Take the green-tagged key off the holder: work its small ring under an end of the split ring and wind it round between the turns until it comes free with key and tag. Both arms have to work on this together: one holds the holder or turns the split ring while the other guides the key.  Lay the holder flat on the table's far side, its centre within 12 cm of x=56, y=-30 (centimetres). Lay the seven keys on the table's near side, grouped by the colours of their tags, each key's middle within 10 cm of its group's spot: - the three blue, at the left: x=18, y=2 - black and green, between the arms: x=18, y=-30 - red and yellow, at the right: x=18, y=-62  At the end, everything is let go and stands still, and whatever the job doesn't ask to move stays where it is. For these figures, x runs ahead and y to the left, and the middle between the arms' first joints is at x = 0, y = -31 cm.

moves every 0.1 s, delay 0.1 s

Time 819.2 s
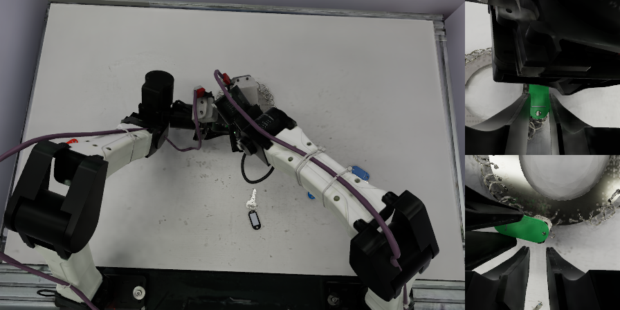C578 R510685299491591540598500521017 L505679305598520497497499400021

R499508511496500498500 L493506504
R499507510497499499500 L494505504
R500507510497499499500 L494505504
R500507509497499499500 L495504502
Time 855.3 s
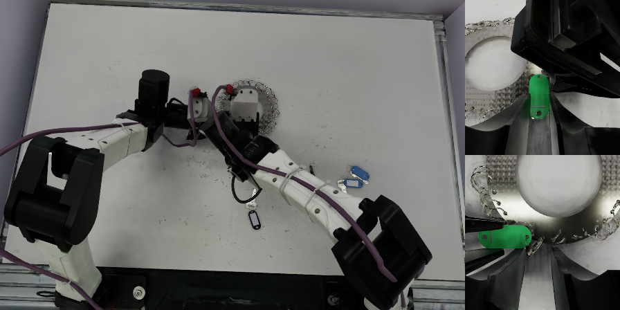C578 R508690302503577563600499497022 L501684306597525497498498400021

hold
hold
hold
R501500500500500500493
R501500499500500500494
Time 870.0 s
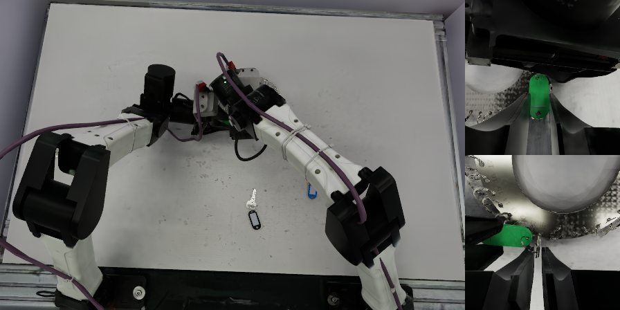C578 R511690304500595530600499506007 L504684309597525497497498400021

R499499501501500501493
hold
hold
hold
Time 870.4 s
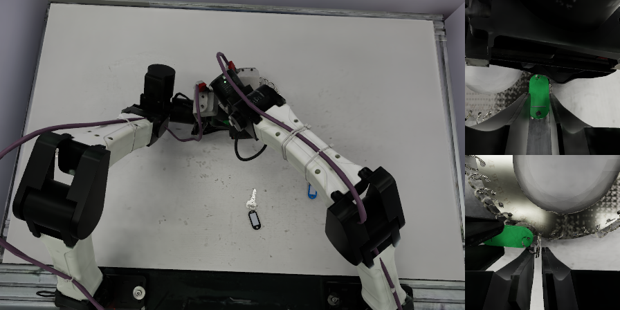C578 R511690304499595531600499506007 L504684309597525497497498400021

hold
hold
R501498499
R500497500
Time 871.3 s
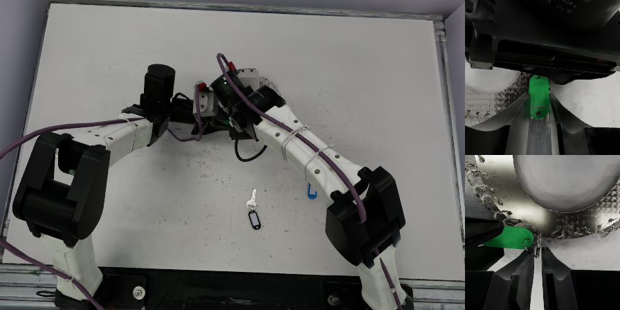C578 R511690304499595531600500506007 L504684309597525497497498400021

hold
hold
hold
hold
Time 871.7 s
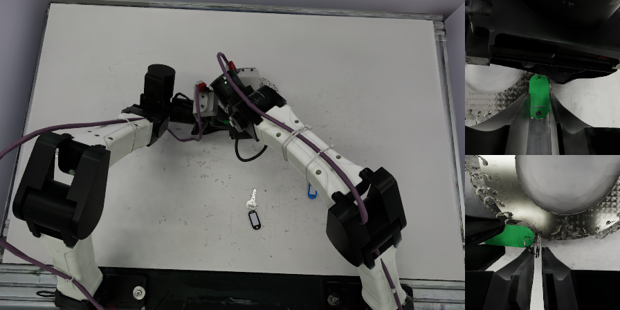C578 R511690304498595531600500506007 L504684309597525497497498400021

R501500500502500500493 L501500500
R501500500504500500493 L502500500
R501500500509500500493 L501499501
R500499503515501501493 L500499503
R497498506522500502493 L500499504
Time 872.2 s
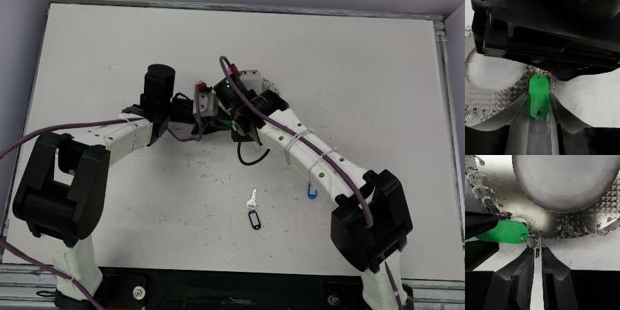C578 R512690302498594535600500506007 L504684309597525496497498400021

R495496508527500502493 L499499506
R494496510530501502493 L499500507
R494495513531501502493 L498500509
R494495514532501502493 L498501510
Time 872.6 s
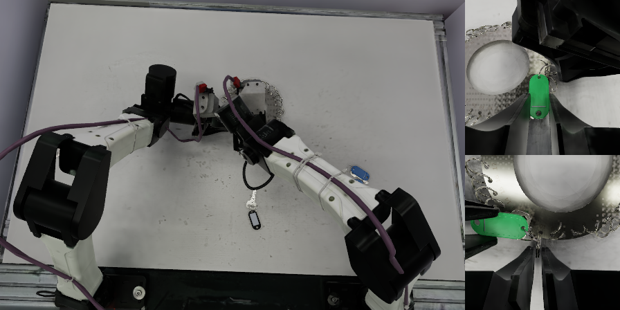C578 R513691301496583555600500506007 L504683308597524495495498400021

R494494515532501502493 L497501512
R494493515533502503493 L498501513
R494491515533502503494 L497501515501497501490
R495492515533502503494 L497503515501497502490
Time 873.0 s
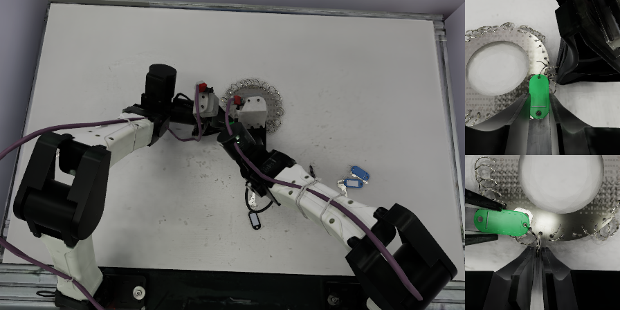C578 R512691302495566575600500507007 L504683308597524494494497400021

R495492514533502503493 L496504514501497502490
R495493513533502503493 L496504514501497502490
R495493512533502503494 L496504514501497502490
R494495511531502503494 L496504515501497502490
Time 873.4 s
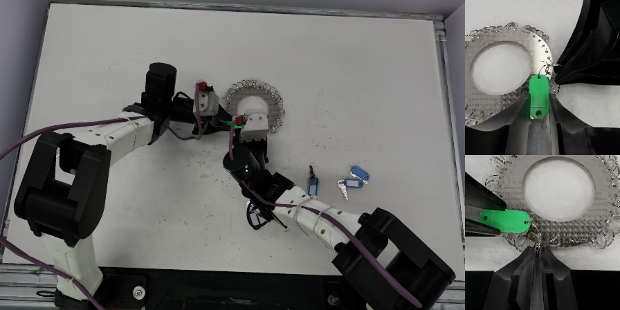C578 R512690303494543590600499508007 L504683309597524494494497400021

R495494510529502504494 L496505514501497502490
R496494508523502504494 L496505513500497502490
R497495506518502503494 L496505512500497502490
R497495503512502502494 L496505511500497502490
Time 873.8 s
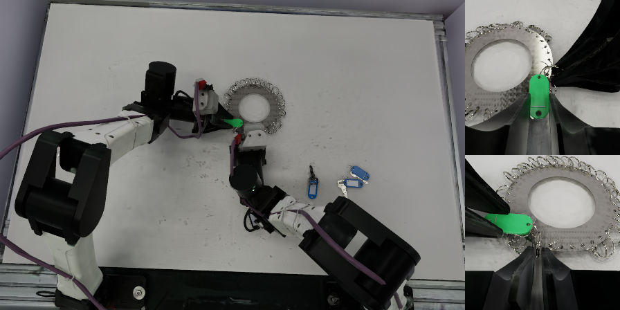C578 R512690305494524597600498507007 L504683309597523494495498400021

R497497501508501502494 L497504511500497502490
R497501499505501501494 L497504511500497502490
R498505498 L497504510500498502490
R498507498 L497505506499498502490
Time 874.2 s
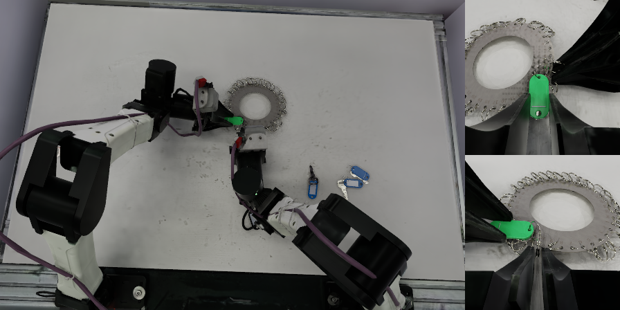C578 R512687306495516598600499506007 L504682312597523495495499400021

R498507498 L497506503
R499504499 L497504502
L498501503
L498500503
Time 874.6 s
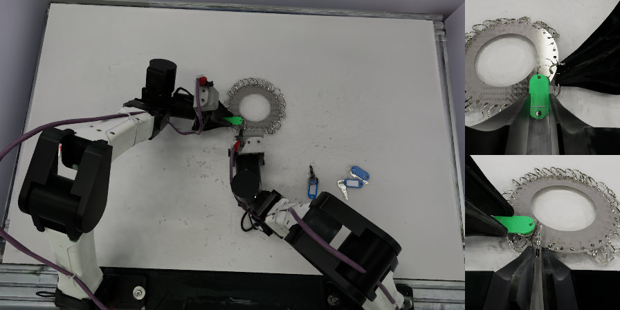C578 R511689306494515599600499506007 L504684311597525495496496400021

L498500503
L499500503
L499500503
L499500503
L499500503
L499499502
L499499502
L499499502
L499499502
L499499502
L499499502
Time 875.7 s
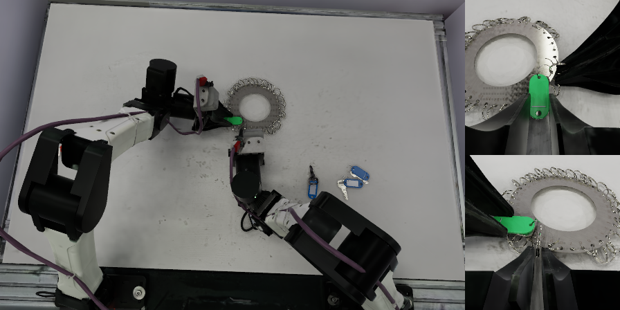C578 R511689306494515599600499506007 L504684311597525495496496400021

L499499502
L499499502
L499499502
L499499502
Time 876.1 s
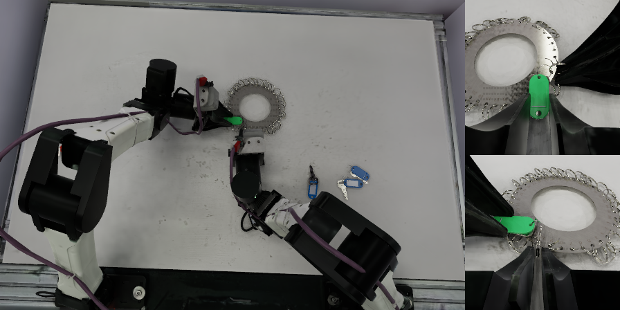C578 R511689306494515599600499506007 L504684311597525495496496400021

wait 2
R500500500498500500494 L500499500
R500501500497500500494 L500499498
R501502499495500500494 L500499496
R501503499494500500494 L501500495
R501503498493500499494 L501500494
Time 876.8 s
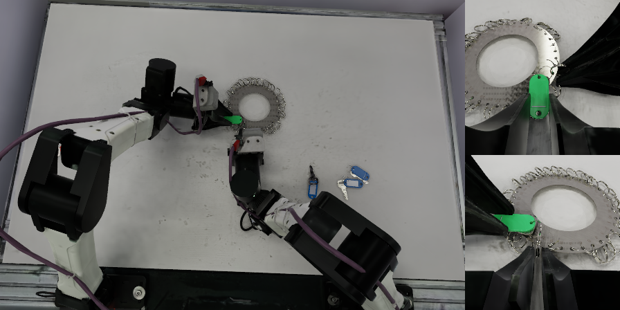C578 R511689306495516599600499505007 L504684312597524495496497400021

R502502498492500499494 L501500493
R502502498493499499494 L502499493
R502502498494499499494 L502498492
R502501498496499500514 L502498493
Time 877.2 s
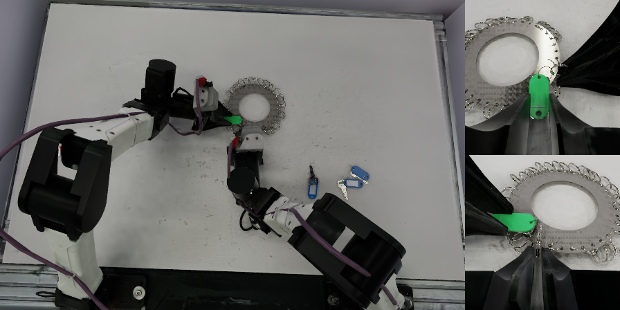C578 R511690306496520598600499504007 L504684312597525496497498400021

R502501498496499500500 L502498493
R502501498494498499500 L502497492
R502501498492498499492 L506496486498503498490
R500501498488498499491 L509495482497505498490
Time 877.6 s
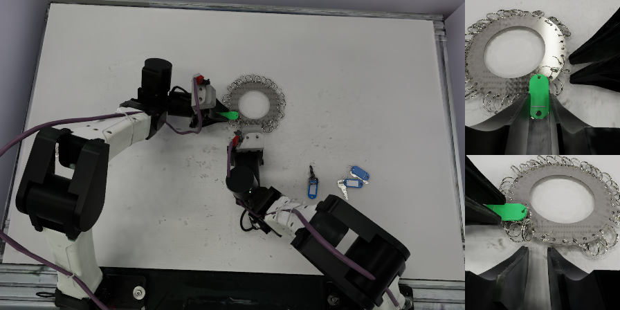C578 R511690305497524597600498504017 L501686315596527501501500400021

R498502498484497500493 L508493484497505498490
R496502499479497500500 L507492487497504498490
R494502499475497500500 L507493488497504498490
R495505497471497499500 L505493490498503498490
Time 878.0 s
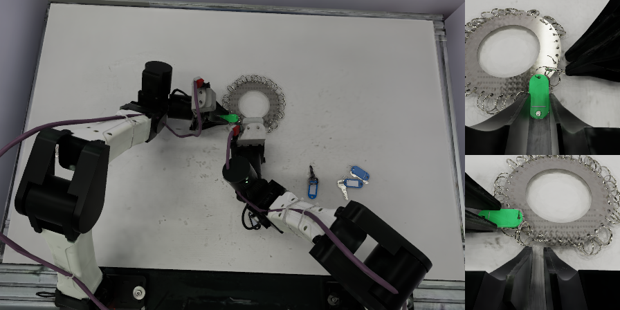C578 R512688306498535594600498503011 L502685313596527500500500400021

R497510493468497498500 L503495494498502498490
R500514489466496497500 L500498497
R502515487465497497500
R502514486465497498500
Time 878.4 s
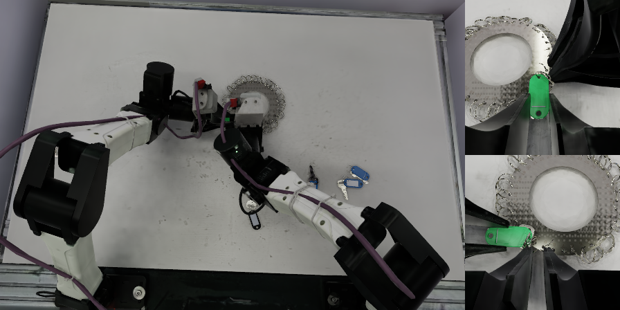C578 R511686308498559581600499503011 L503684311597525498498498400021

R501514486464497498500
R501520485463497497500
R502527482462497496500
R503529479461497496500
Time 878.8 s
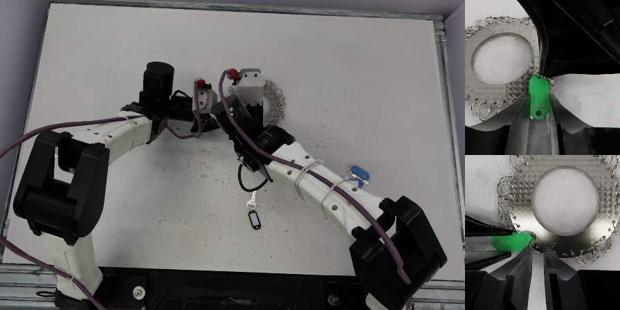C578 R510682311498577564600500504011 L503684311597525498498498400021

R503528478461497496500
R503527477463498497500
R503526476466498497500
R504526475471498498500
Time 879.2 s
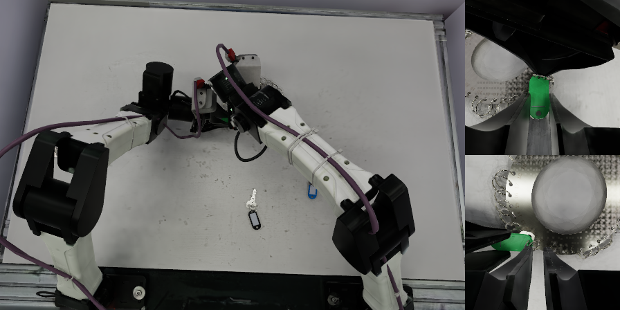C578 R510683311499591542600499504011 L503684311597525498499498400021

R504524476475499498500
R502522476481498499500
R500519480486498500500
R499515484490499501500
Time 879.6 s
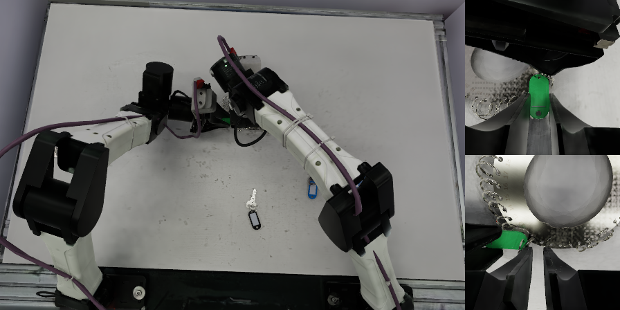C578 R512686308501596528600498505011 L503683311597525497498498400021

R498513489492499501500
R498513490492499501500
R498512492494499501500
R499509495496500500500
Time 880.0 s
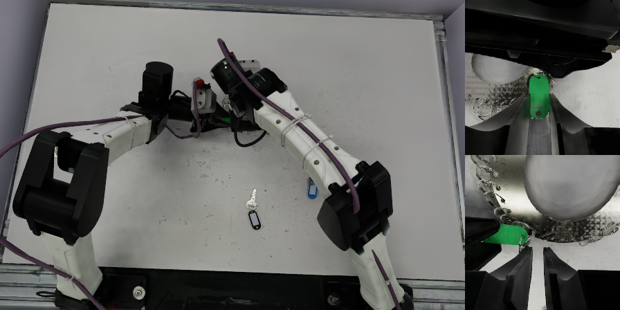C578 R511688305500597522600499506011 L503683311597524497498498400021

R499504499
R499502502
R499501502
R499500503
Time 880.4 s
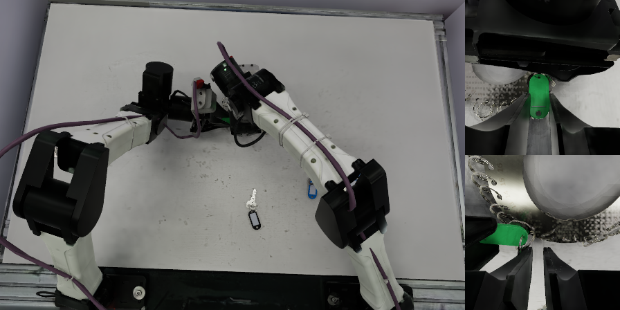C578 R511689304500598520600499506011 L503683311597524497498498400021

R499499503
R499499503
R499499503
R499499503
R499499503
R500499502
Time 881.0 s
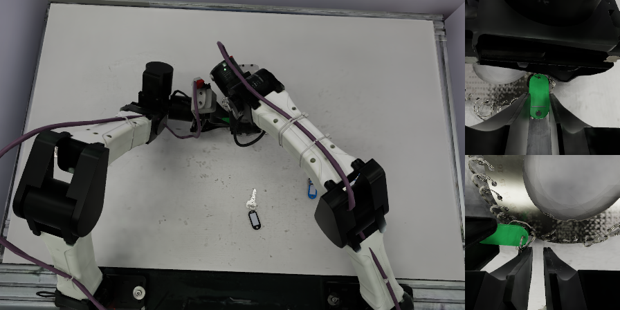C578 R511689305500598520600499505011 L503683311597525498498498400021

R500499502
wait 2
R500499499507501501500
R500499495513502501500
R500498493519504502530
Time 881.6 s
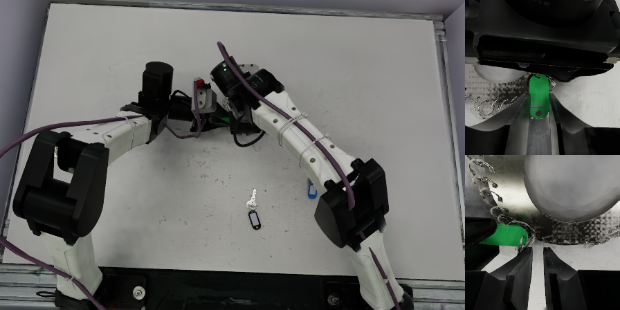C578 R513692304502598521600498504011 L503684311597525498499498400021

R493487497525504503530
R489488500525505503522
R487490505525506503500
R489490507521505503500
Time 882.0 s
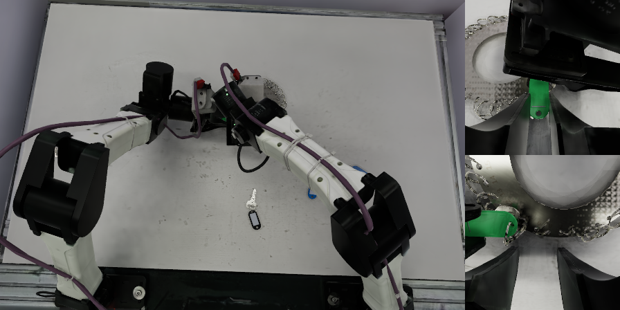C578 R512692302503591540600498499040 L503683311597525498498499400021

R490491506516502502500
R491492504511500501500
R493492502507499500500
R494492502506499500500
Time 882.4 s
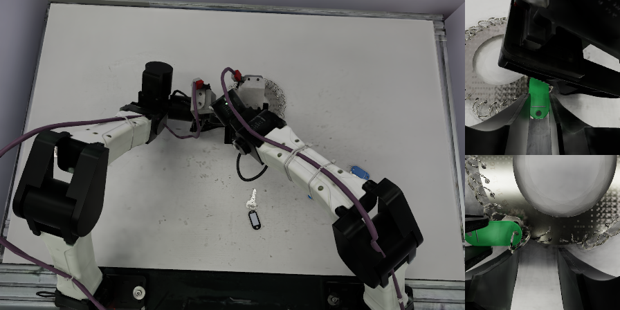C578 R512692305503587549600499496040 L503683311597524498498500400021

R494492502505499500500 L501502499
R494492502505499500500 L501502499
R494492502505499500500 L501502499
R494492502505499500500 L501502499
R494492502505499500500 L501502499
R495492502505499500500 L501501499
R495493501505499500500 L501501498
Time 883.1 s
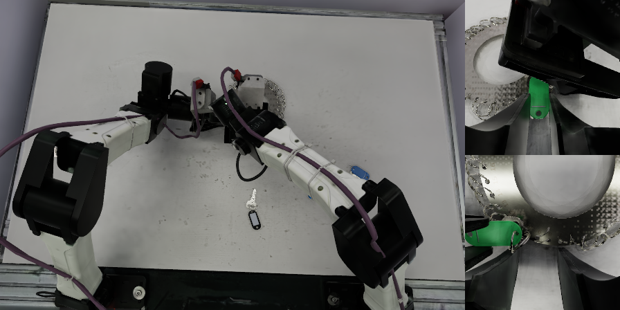C578 R511691305503587550600499495040 L503683312597524498498500400021

R495493500504499500500 L501502498
R496495499503499500500 L502501497
R498497498 L502501497
R506501498
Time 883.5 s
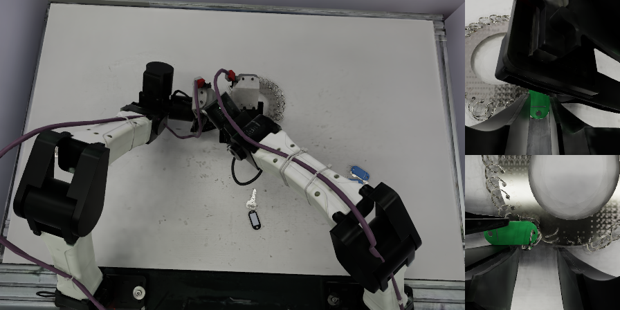C578 R508689305502583556600499497040 L503684311597526499499496400021

R510502500497501500500 L499498500
R509502500497501500500 L499498500
R507502499497500500500 L499498500
R505502499497500500500 L498498501
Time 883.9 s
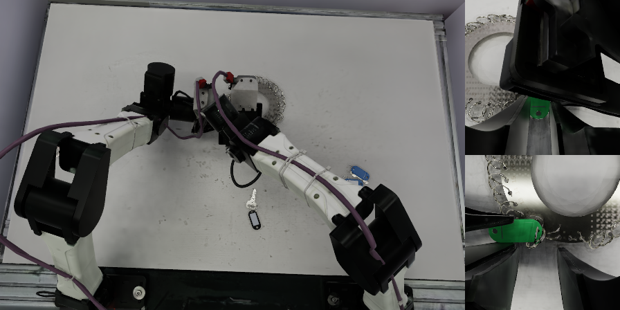C578 R508690305503583555600499497040 L503684311597526498499496400021

R503501498 L498498501
R502501498 L498498501
R501501497 L498498501
R500500497 L498499501
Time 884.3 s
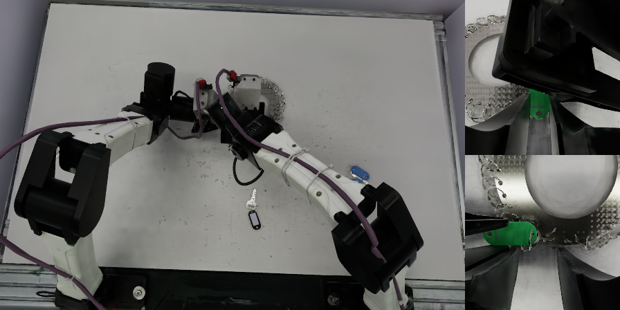C578 R509690306502584554600500496040 L503684311597525498498498400021

R500500498 L498499501
R500500498
hold
hold
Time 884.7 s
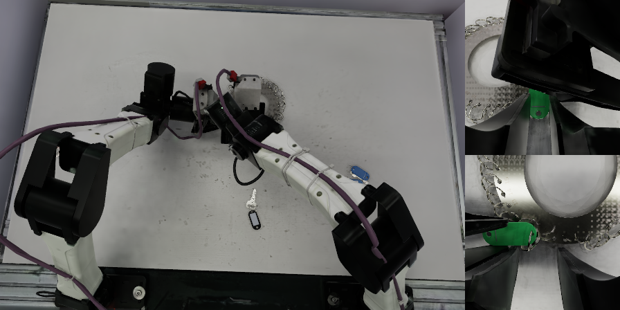C578 R510690305502584554600499497040 L504684310597525497498498400021

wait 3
R501499500 L500498501
R501498501 L500497501
R501498502 L500496501
R500497504 L500494502
R499497505 L500494502
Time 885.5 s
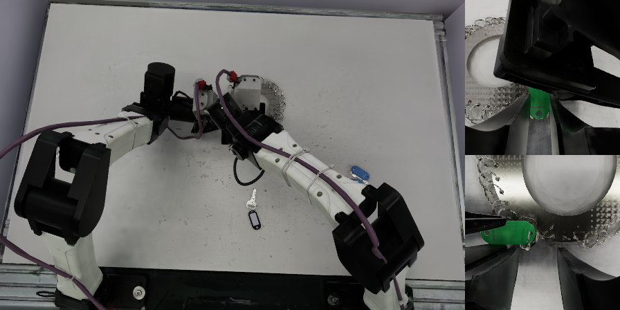C578 R510690305503585553600498497040 L504684310597525497497497400021

R499497506 L500494503
R497497506 L499495503
R497498505 L499495503
R496499505 L499496503
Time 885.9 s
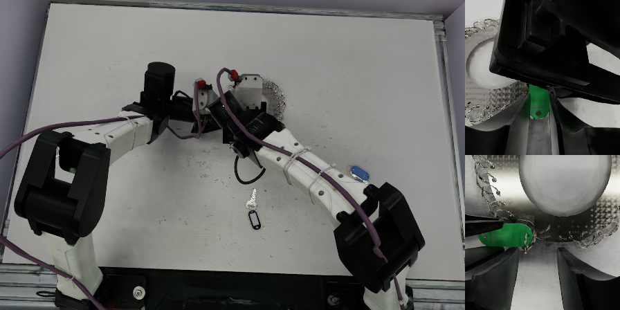C578 R511689305503585552600498497040 L504683310597524496496497400021

R496499505 L499496503
R496500504 L499496503
R497501503 L499496503
R498503502 L499496503
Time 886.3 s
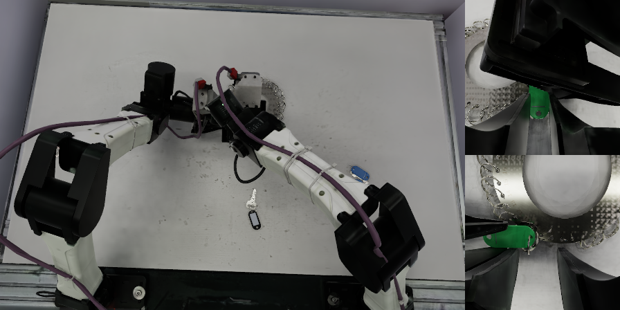C578 R510688306503585553600499497040 L504683310597524496496497400021

R499503502 L499496503
R499503502 L499496503
R499503502 L499496503
R499503501 L499496503
R499503501 L499497503
R499504501 L499497503
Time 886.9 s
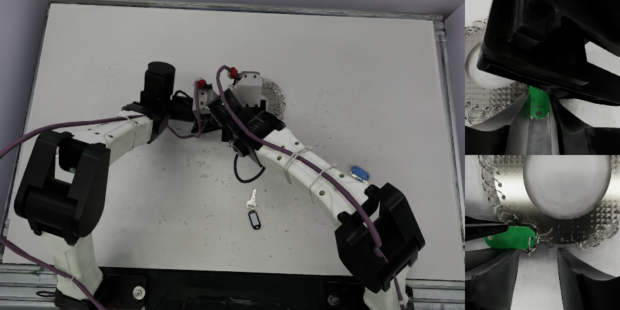C578 R510688306502584554600499497040 L504683310597525496497497400021

R500504500 L500497503
R500503500 L499498502
hold
hold
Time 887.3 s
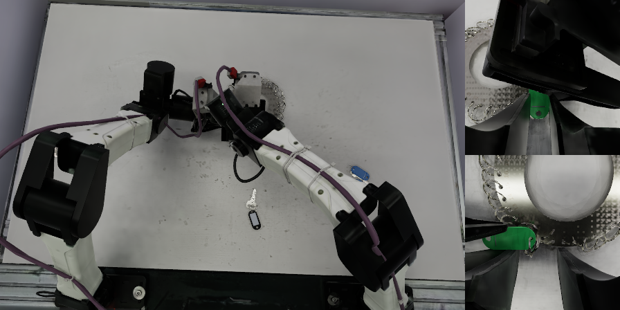C578 R510689307502584554600499497040 L503683311597525497497498400021

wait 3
R501501499499499500494
R500501499499498500494
R500501499499497500488
R500501499500497500492
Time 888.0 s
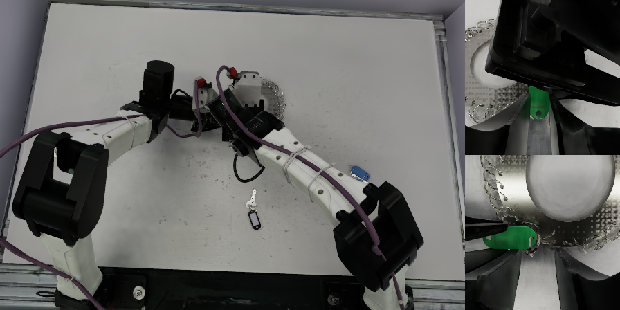C578 R509689306501585553600500498033 L503683311597525497498498400021

R499500499500496500488
R498500499500496500492
R499501499500497500489
R499501498500498500493 L499501500
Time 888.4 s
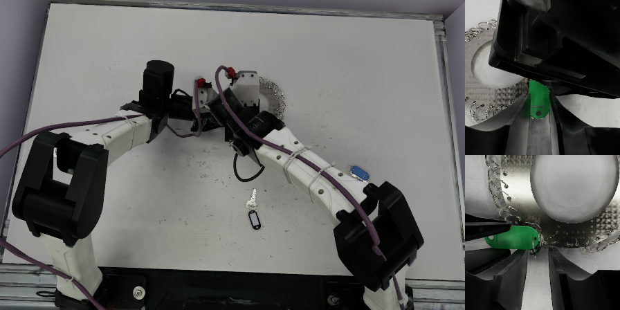C578 R509689307500585553600500501019 L503682311597525497498498400021

R499501499500499500491 L498502500
R499501499500499500495 L497502501
L496502501
L496502501
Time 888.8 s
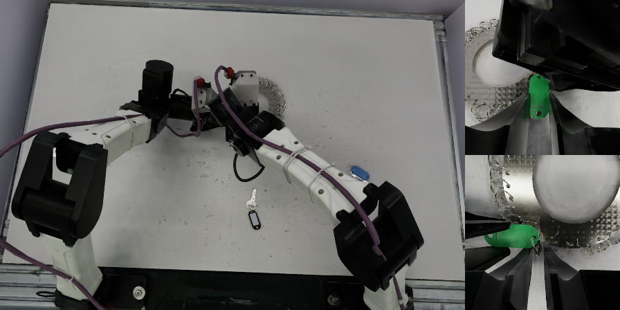C578 R509689307499585553600500502011 L503682311597525498498499400021

L497503501
L498503500
L499503499
L499504498
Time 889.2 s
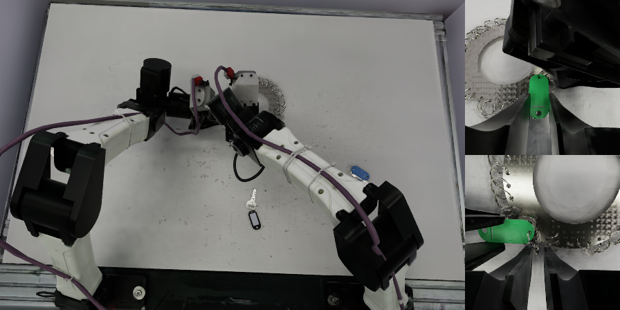C578 R509689307499585553600500502011 L502682312597525498498500400021

L499504497
L500504497
R501501498 L500504497
R502501498 L500504497
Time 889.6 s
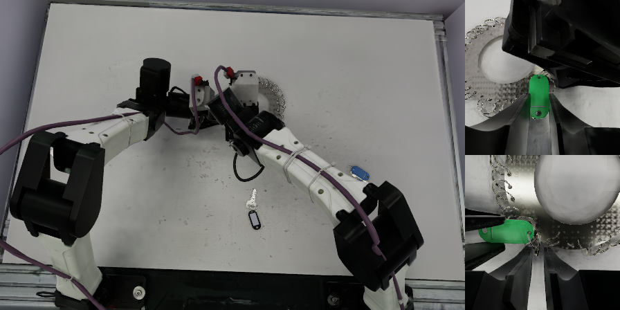C578 R508689307499584554600500502011 L502682312597525498498500400021

R502501498 L500504498
R502501498 L500504498
L500504499
L500505499
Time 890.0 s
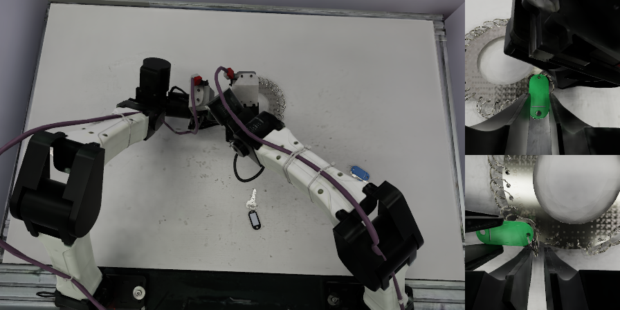C578 R509689307499585553600500502011 L502682312597525497498499400021

L500505499
L500505499
L500505499
L500505499
R500498500 L500504499
R500498501 L500503500
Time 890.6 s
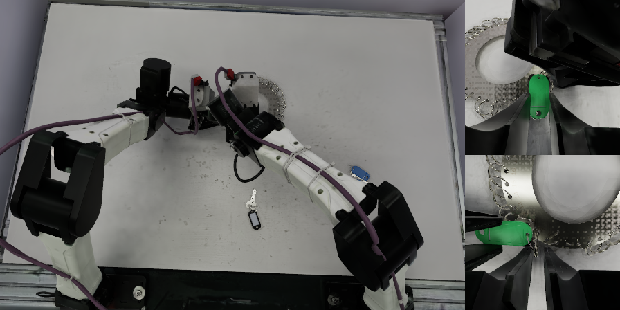C578 R509690306499585553600499502011 L502682312597525497497498400021

R500498500
R500498500
R499498500
R500498501
